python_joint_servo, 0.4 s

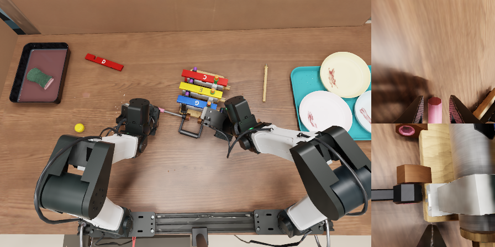R joints 26 105 40 11 -10 -44, 338 -52 16, 45 41 -79, 88 -36 31, 0. L joints -12 103 33 25 0 -86, 382 166 23, 69 -16 -70, 68 -21 71, 23. Camera 63 38 795, 33 2 -95, -2 -100 -3
right.servo_j([0.459, 1.826, 0.706, 0.190, -0.179, -0.763])
right.gripper.move(0.000)
left.servo_j([-0.210, 1.798, 0.575, 0.442, -0.001, -1.509])
left.gripper.move(0.023)

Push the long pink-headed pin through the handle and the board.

left.servo_j([-0.211, 1.790, 0.641, 0.307, 0.007, -1.507])
left.gripper.move(0.024)
